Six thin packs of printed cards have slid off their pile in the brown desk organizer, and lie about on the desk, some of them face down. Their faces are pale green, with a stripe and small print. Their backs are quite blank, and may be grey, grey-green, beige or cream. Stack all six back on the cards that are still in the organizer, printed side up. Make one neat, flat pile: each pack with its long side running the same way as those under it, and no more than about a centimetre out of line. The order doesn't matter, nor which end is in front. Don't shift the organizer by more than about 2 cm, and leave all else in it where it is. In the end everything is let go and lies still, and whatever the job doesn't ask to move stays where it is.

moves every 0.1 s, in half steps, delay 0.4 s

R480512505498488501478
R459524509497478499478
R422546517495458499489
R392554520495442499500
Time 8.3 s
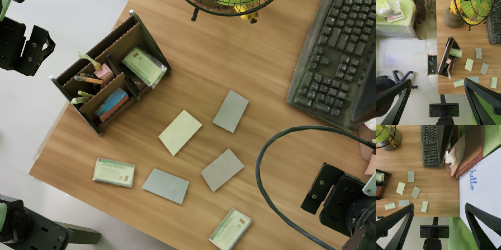C575 R561659270517589542590502457098 L440657330521588543590500456098

R375560523495430496500
R369564529498424497500
R366570531500422496500
R365570533501422497500
R364568536501422497500
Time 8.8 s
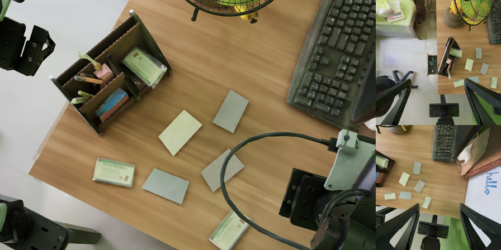C575 R548668272508591540597502477077 L440657330521588543590500456098

R365566538502422499500
R363570539502422499500
R362578537500422500500
R361578535500420500500
R360576536501420502500
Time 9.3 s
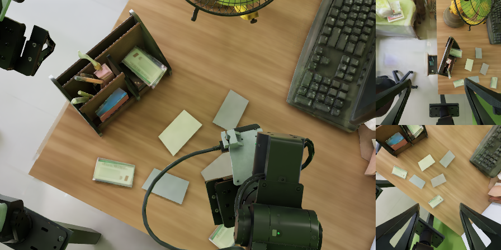C575 R521683277490593534596500530077 L440657330521588543590500456098

R359576535501418502500
R357576531499418503500
R363572530500420504500
R368562532504424507500
R398562526505440509500
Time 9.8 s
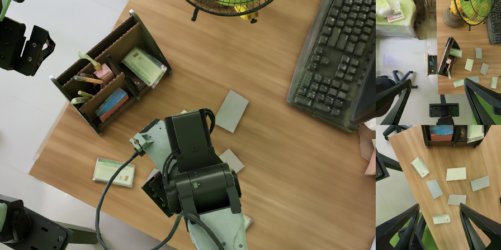C575 R494699283477595522568500573077 L440657330521588543590500456098

R420570518504452507500
R453570506501470506500
R470566503501482506500
R482552497500488507500
R488544491499492505500
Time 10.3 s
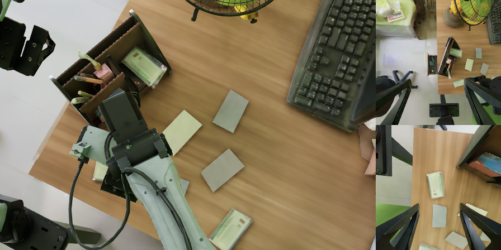C575 R471716289471595508530501596077 L440657330521588543590500456098

R489530488496494505500
R490520487495494503500
R491514484492494502500
R495512482492494502500
R494512481492494502500
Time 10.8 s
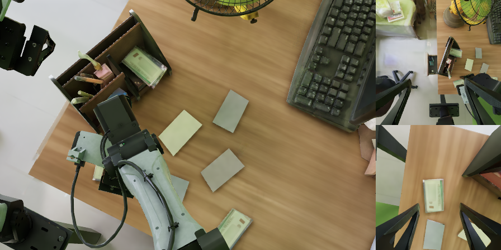C575 R467726291469595508521499598077 L440657330521588543590500456098

R494510481492494502500
R495512482492496502500
R498510485493498500500
R500508488
R502502492
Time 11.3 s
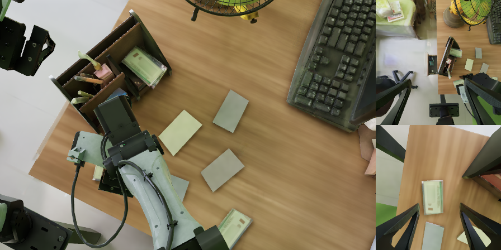C575 R467727292468594508521498598077 L440657330521588543590500456098

R503500494
R502500496
hold
hold
hold
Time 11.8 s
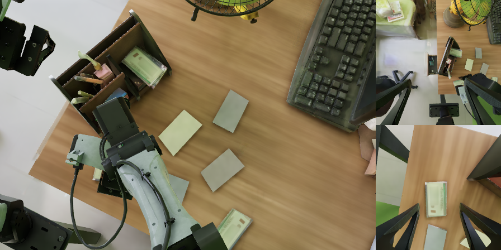C575 R466728290467594506519501598077 L440657330521588543590500456098

hold
R498506501
R496516498
R495524496
R494528497
R493524504
R493518508
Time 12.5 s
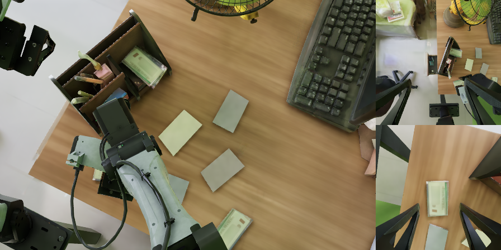C575 R466729289467594504519502598077 L440657330521588543590500456098

R495514512505504501500
R497514511
R499510510
R499508510
R499504510
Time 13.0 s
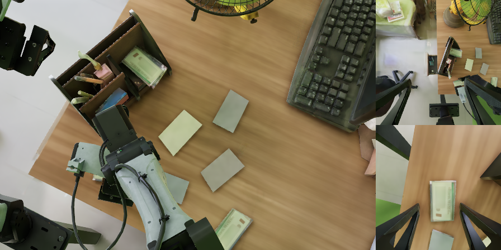C575 R465733287468595503518503598077 L440657330521588543590500456098

R499504510
R499504510
R500504507
R500504507
R501504506
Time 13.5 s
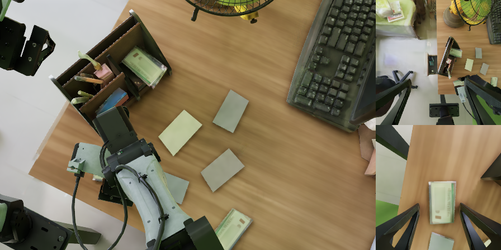C575 R465734287467594504518502598077 L440657330521588543590500456098

R502504503
R503502501
hold
hold
hold
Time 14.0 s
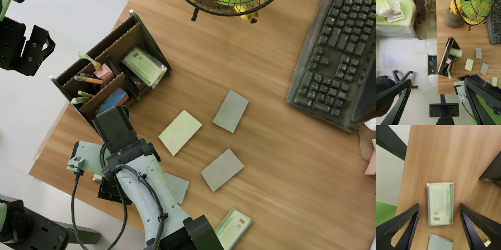C575 R465734288467594505519502598077 L440657330521588543590500456098

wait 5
R502502499497500499465
R502502499497500499465
R500500500498500501480
R502500499498500501495
R502502499498500501495
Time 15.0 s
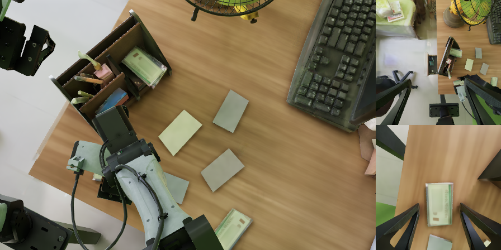C575 R465734288467594506519501598069 L440657330521588543590500456098

R502500499498500501495
R499486498498500501505
R499470498
R507434505498502501500
R514398517501506502500
R541376555505520504500
R570366587510534506500
R598382607509546504500
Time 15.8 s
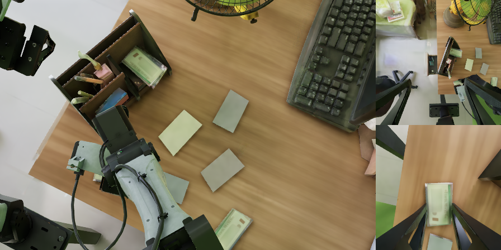C575 R465734288468595505519501598047 L440657330521588543590500456098

R612404607506552503500
R605420599504550502500
R599438593501548502500
R579458582500540500500
R565466573499534498500
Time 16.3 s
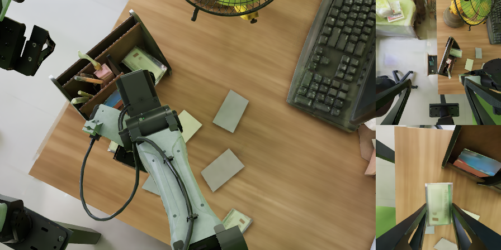C575 R477717301469595510537502593047 L440657330521588543590500456098

R533480557502524499500
R509490548503516501500
R495494528504508500500
R494488522506504499500
R494480517509502500500
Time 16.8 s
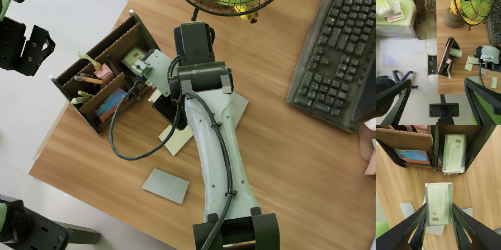C575 R496709319474595518563503578047 L440657330521588543590500456098

R494476517510502501500
R494476517510500501500
R494476517510500501500
R495478515509500500500
R497484511507500500500
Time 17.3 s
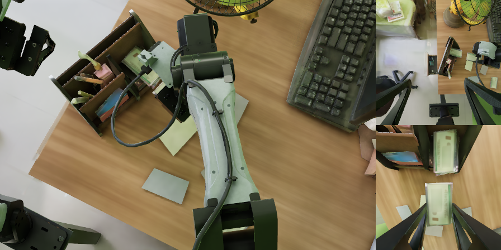C575 R497711322475595517567504575047 L440657330521588543590500456098

R500488507
R501490506
R501490506
R500490504
R500492504
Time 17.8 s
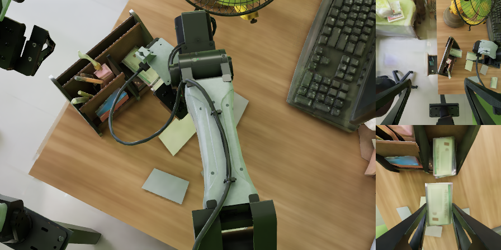C575 R496709323475595519567503575047 L440657330521588543590500456098

R501492502
R501492502
R500492500
R502494499
R502494499
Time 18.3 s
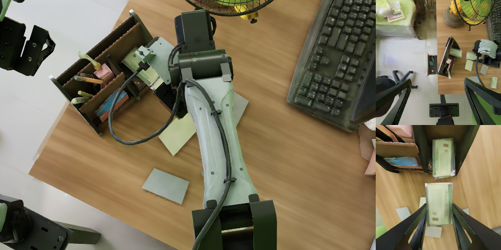C575 R496709323475595520567502575047 L440657330521588543590500456098

R502494499
hold
hold
hold
hold
hold
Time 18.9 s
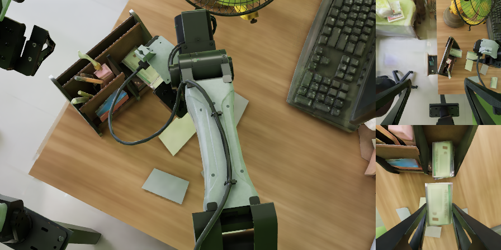C575 R496708324475594521567501575047 L440657330521588543590500456098

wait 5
R482504522
R467504542
R446508567
R432530571493502500500
R436550553487502498500
R443558537484502496500
R461560520484504496500
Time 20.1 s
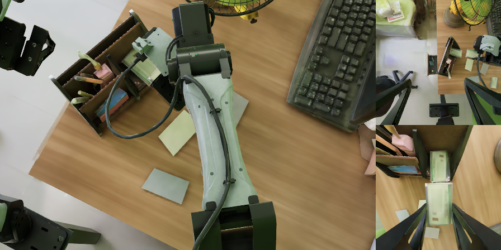C575 R495705327474594524567499574047 L440657330521588543590500456098

R469560515486504496500
R485562502486504496500
R490560499489502497500
R495552499491500496500
R495546499492500498500
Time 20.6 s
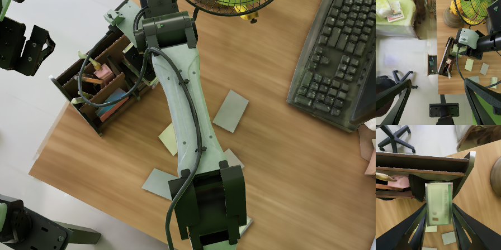C575 R482707341473593526566498575047 L440657330521588543590500456098

R495546499492500498500
R495546499492500498500
R495548499492500498500
R494550497492500498500
R494550497492500498500
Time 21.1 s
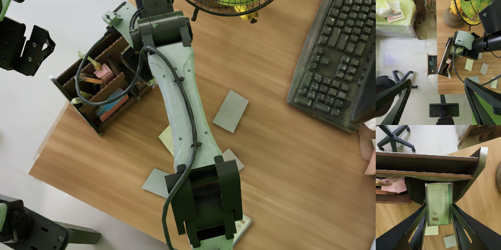C575 R481710342474594524567499574047 L440657330521588543590500456098

R494548497492500498500
R495542499492500498500
R495540499492500498500
R494540497492498498500
R495534499494498497500
R496520500
hold
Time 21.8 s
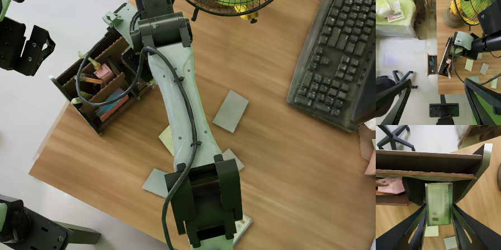C575 R481711342474594524568500574047 L440657330521588543590500456098

R499492503
R501492502
R500494500
R500496500
R500496500
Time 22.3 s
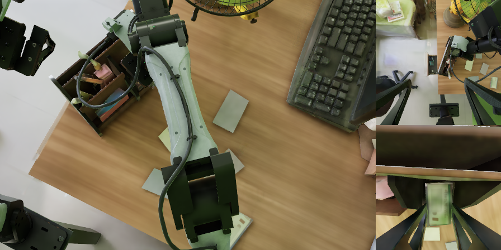C575 R480717341476595520567502574047 L440657330521588543590500456098

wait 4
R502498499500500500514
R502498499500500500509
R502498499500500500505
hold
R502484496
R506470494
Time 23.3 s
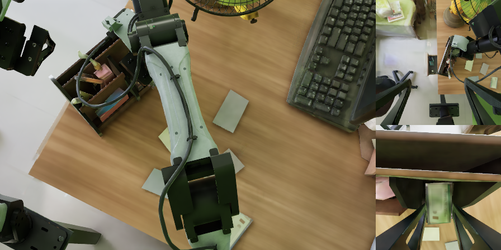C575 R480717342476595521567501574054 L440657330521588543590500456098

R529454474
R550442455
R572448429496520500500
R585446426497538499500
R571466443498562497521
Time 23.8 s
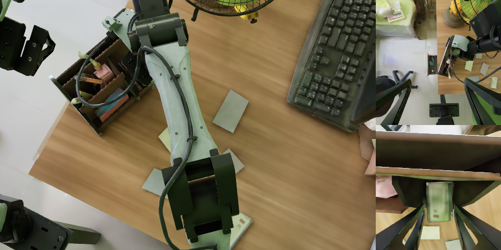C575 R480716341476595520567501574056 L440657330521588543590500456098

R551488460495578496521
R534510476496590493511
R524524477494596494500
R519522477499600494500
R519514480505604493500
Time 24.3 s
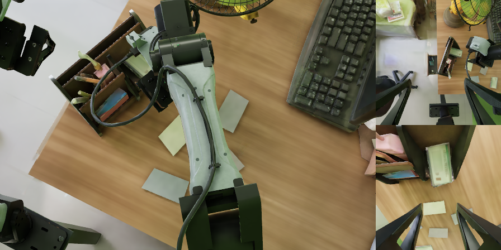C575 R492709326482597517579504561071 L440657330521588543590500456098

R521508484511604491500
R523508487516606491500
R524516486520602491500
R526522485523600492500
R525528488524590493500
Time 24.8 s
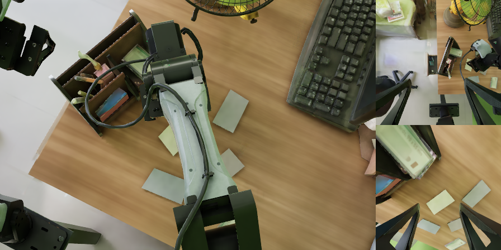C575 R495716320496599516599501516076 L440657330521588543590500456098

R522530494527582494500
R519536501527564494500
R516540504525550495500
R512534509519534496500
R511530512514522497500
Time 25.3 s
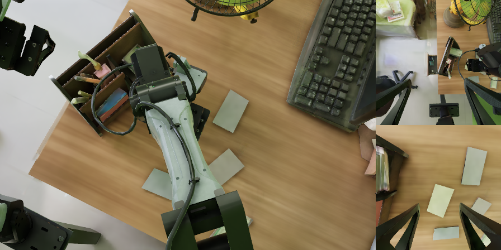C575 R498724314515597518590494457076 L440657330521588543590500456098

R511520512510514497500
R511520503506508494500
R512520498501506495500
R513520495500504493500
R511518496499504494500
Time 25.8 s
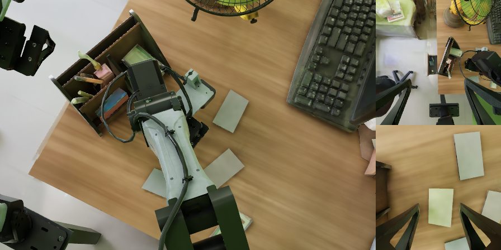C575 R499730314520595523577499437076 L440657330521588543590500456098

R513518495499504494500
R511520496499504494500
R509520495
R505516497
R502512499
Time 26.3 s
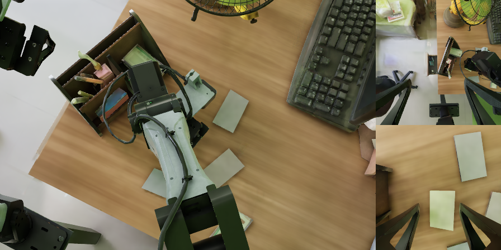C575 R499731315520595525576501435076 L440657330521588543590500456098

R501508502
R500506500
R502504499
hold
hold
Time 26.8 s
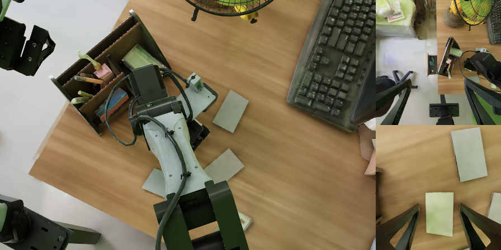C575 R500734314523594524575499434076 L440657330521588543590500456098

R501504497
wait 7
R501502497498500501468
R501502497498500501468
R501502497497500499483
R501500497497500499495
R501500497497500499495 L516506491502496487486
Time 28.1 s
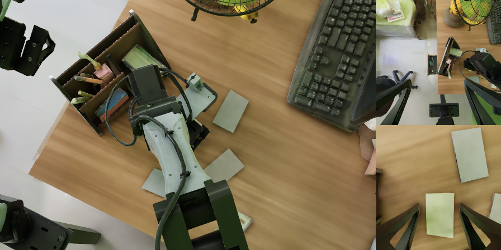C575 R500734315523594525575499434069 L440657330521588543590500456098

R501500497497500499495 L530512483506494474486
R501486497497500499505 L557522467506490450492
R501472497 L583518460509488431500
R503436494503504510500 L607516457505490412500
R503402498511510519500 L618512460501492401500
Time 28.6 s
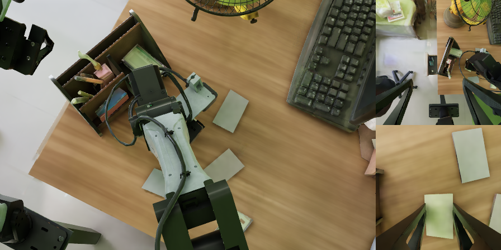C575 R500734315523594525575499434050 L440658330522588543591498458089

R507376496529520543500 L625510461492498397500
R510358494545528562500 L629504461485506393500
R517370490553532573500 L630498458477516396500
R510390497559532579500 L630494453472524399500
R498406504565526582500 L626488451465532407500
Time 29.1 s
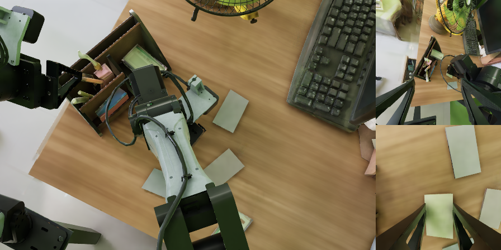C575 R501731311522595521574498433050 L453668318551573545586462465085

R493408508571520584500 L622482447464538412500
R495392515579514582500 L611476448463544422500
R498376520589508578500 L603474446465546430500
R501362518597498573500 L593474449467550443500
R502354512601490569500 L586470444473550449500
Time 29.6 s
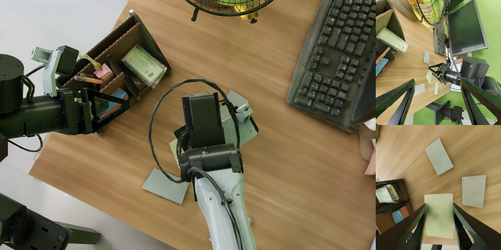C575 R508716302493591541549539422050 L475678308586543526549417474085

R506342506607480559500 L586464444480548456500
R508332498610470548500 L588464440484546461500
R504330491606462532500 L582462446492534470500
R502332483601458516500 L577458458500524475500
R492350482586460501500 L561446474508512477500
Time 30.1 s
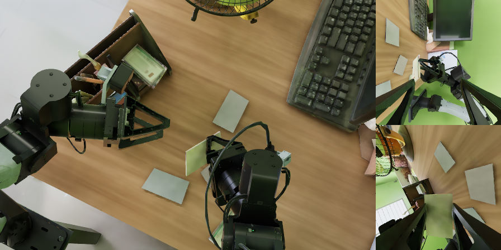C575 R514708297467560573511579440050 L494685299598517493517402496085

R486376476571464492500 L549456488508502482500
R481400479555472487500 L527472499505498488500
R482422480540478486500 L515482503504496491500
R484442484530484488500 L509486504503496494500
R489452488526488490500 L508486502504498495500
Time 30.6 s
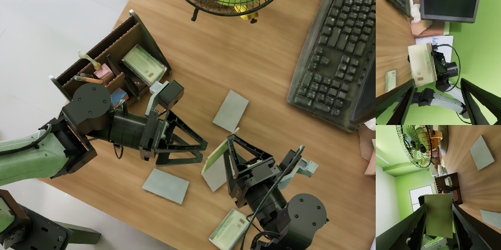C575 R520693296452516586493597478050 L509683290596505472506400502085

R492454491524492489500 L509488500504500495500
R493456492524494489500 L509488500504500495500
R493462492520494491500 L508490498
R497468495518496492500 L504494500
R498478497512498493500 L510498497
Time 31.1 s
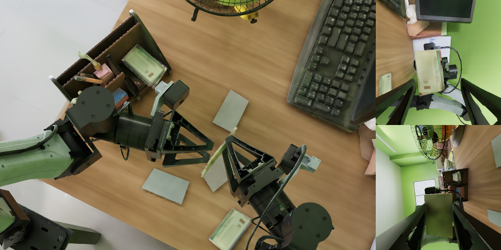C575 R518687294445506583494599489050 L511682290596503473503400502085

R500488500505500497500 L514498492
R500496500 L517498490
L516498491
L511500499
L505500501
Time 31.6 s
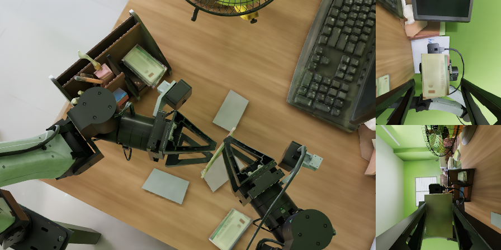C575 R518682293442501582499600498050 L513681289596502473502400501085

hold
hold
hold
hold
hold
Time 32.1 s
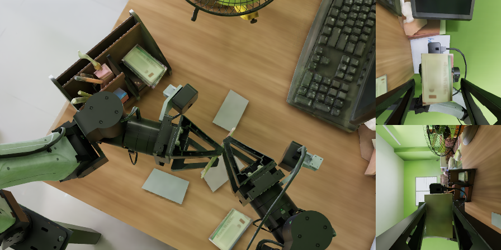C575 R517681293442501582499600499050 L515681288596502473502400501085

hold
hold
hold
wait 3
L502502499500500500460
L502506499500500500460
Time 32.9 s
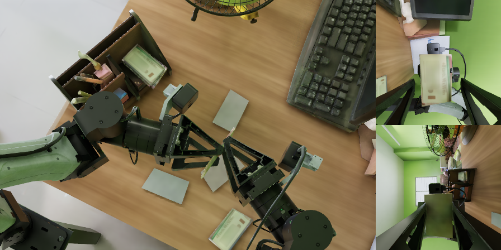C575 R517682293442501582499600498050 L515681288596502473502400500085

L502506499500500500479
L499502498500500500495
L499502498500500500495
L499502498500500500495
R500502500500500500527 L499502498500500500505
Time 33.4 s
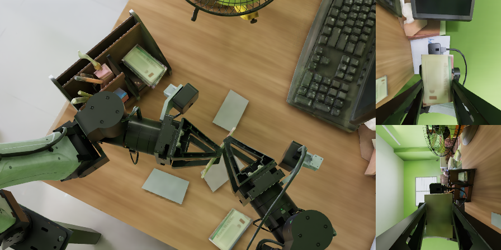C575 R518681293443501582499600498050 L515681288596502473502400501051

R500502500500500500527
R512500489500500500517 L485502502497500502500
R524500477 L472504507496498505500
R543502462497508495500 L460510518486488515500
R544504447497514490500 L450516526474482527500
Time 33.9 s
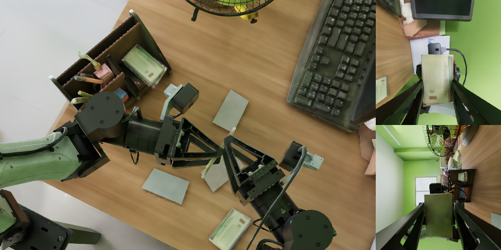C575 R518681293443501582499600498068 L515681288596501473501400500051

R534510443492518482500 L456524532462472542500
R524524449484520479500 L464542537451466556500
R517540458474520478500 L473558541446458567500
R521544465467524475500 L477562548446454575500
R526544469460526466500 L473568550447450581500
